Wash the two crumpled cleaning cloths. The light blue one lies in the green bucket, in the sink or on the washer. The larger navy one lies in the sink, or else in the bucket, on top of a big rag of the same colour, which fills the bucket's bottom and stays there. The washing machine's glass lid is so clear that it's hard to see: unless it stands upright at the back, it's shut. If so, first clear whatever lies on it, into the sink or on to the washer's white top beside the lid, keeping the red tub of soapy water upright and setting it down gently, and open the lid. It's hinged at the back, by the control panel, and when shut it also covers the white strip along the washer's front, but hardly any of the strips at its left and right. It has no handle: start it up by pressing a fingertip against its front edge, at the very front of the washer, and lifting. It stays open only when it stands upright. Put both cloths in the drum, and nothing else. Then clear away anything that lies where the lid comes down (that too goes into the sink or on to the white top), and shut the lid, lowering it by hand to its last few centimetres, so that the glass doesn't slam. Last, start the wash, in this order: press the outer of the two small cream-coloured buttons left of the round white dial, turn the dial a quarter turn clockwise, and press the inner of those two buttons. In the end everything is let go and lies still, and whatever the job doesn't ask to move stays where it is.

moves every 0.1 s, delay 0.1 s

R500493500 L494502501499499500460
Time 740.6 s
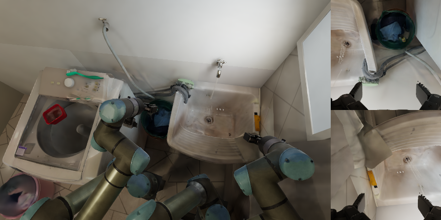C567 R588696296512589545405497531087 L461691339516586548405500532087

R500486501 L488504502499498500460
R500466501 L471509504497495500460
R501453502 L460513505496492500470
R501435502 L441520507494489500486
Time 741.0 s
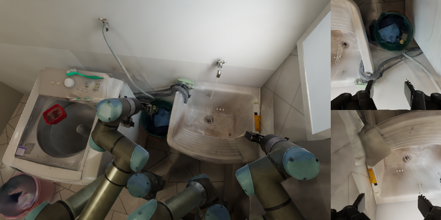C567 R588686296512588545405497531087 L452694340513588546404501527047

R501429503 L432523508494487500492
R500423503 L421525509493485500500
R501423503 L420523509492485500500
R501423503 L418520509492485500500
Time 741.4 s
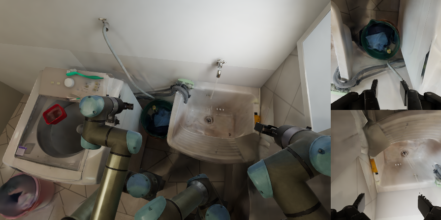C567 R588659297512588545405497531087 L426702342506592539400502509039

R501424503 L419517509493485500500
R500432502 L418514508493484500500
R500439502 L417511508492485500500
R501457502 L416507507492485500500
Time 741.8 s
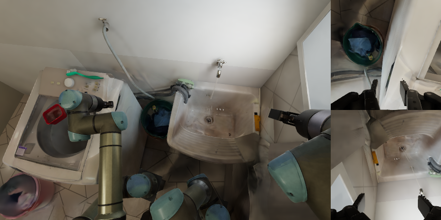C567 R588634298512588545405497531087 L396708345499595531401502490039

R501470502 L416506506492485500500
R500488500 L417503505492484500500
R500495500 L416501505492484501500
L416500505492484501500
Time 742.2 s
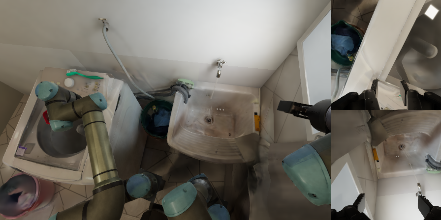C567 R589626298512589545405497531087 L365710347494598520405500470039

L415500505492484500500
L417500505492484500500
L418499505492485500500
L431500504494487500500
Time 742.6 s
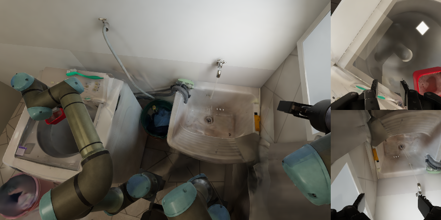C567 R589626298512589545405497531087 L335710348491599508412496452039

L441500503495489500500
L461500502496493500500
L472499502497495500500
L488500501
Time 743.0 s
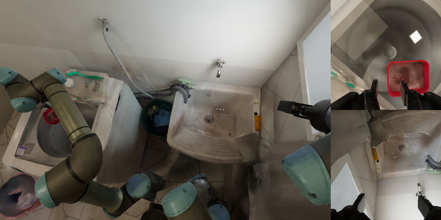C567 R589626298512589545405497531087 L318710349491600502418493444039

L495500500
hold
hold
L499505500
L499510501
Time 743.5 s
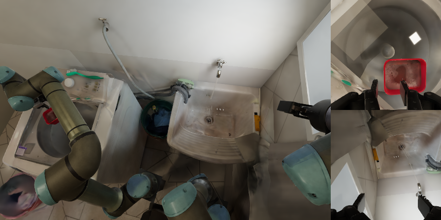C567 R589626298512589545405497531087 L317710349491600501418493443039

L498522504
L498530506
L498537507
L498536506
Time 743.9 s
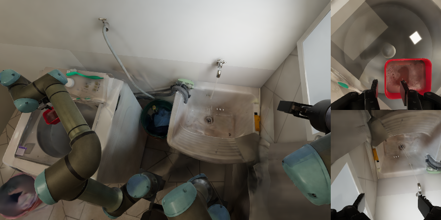C567 R589626298512589545405497531087 L316719351491600502418493443039

L498531504
L498527503
L498522502
L498521501
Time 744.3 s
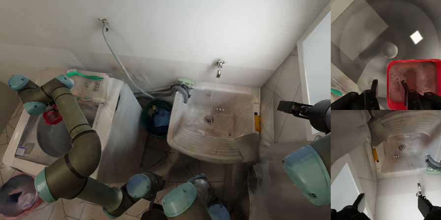C567 R589626298512589545405497531087 L315729352491600502418493443039

L499516500
L499514500
L499508500
L499505500
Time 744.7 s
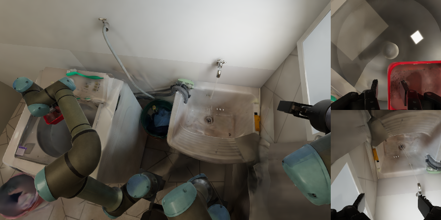C567 R589626298512589545405497531087 L315734352491600502418493443039

hold
hold
hold
L500500500500499500460
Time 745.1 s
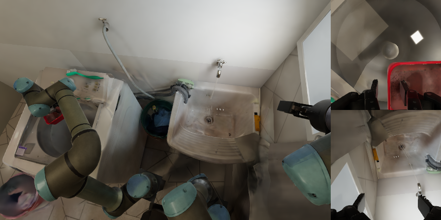C567 R589626298512589545405497531087 L315734352491600502418493443039

L500500500500499500460
L500500500500499500461
L500500500500500500478
L500500500500500500494
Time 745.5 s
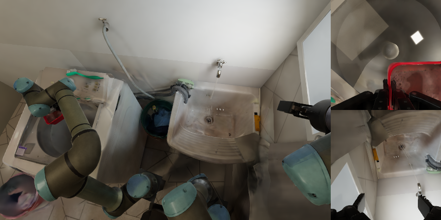C567 R589626298512589545405497531087 L315735352491600501419493442005

L500500500500500500495
L500500500500500500495
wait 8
L500496500
L501493500
L502483500
L502475500
L503468501
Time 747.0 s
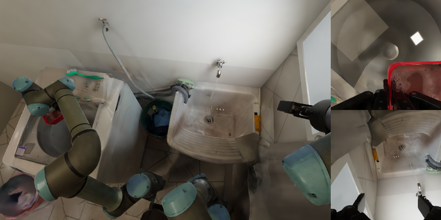C567 R589626298512589545405497531087 L315731352491600501419493442005

L503468500
L502475501
L501481500
L501490501
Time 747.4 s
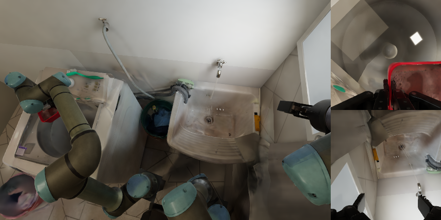C567 R589626298512589545405497531087 L316722352491600501419493442005

L501494501
L500496501
L500496501
L500497500
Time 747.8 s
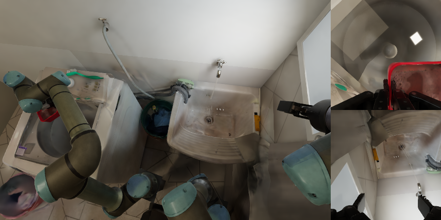C567 R589626298512589545405497531087 L316721352491600501419493442005

hold
hold
hold
hold
